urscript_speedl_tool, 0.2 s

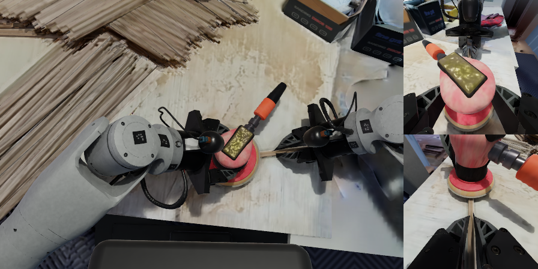R 157 805 139, -70 71 -8, -12 0 99, 11. L 65 752 129, 73 68 9, 13 -1 -99, 64. Camera 815, 0 98 21, 100 0 0

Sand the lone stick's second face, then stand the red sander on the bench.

speedl(in_tool([0.000, 0.000, 0.000, 0.00, -0.01, -0.01]), a=5) # right
rq_move(255) # right
speedl(in_tool([-0.037, 0.009, 0.033, 0.01, -0.01, -0.02]), a=5) # left
rq_move(184) # left
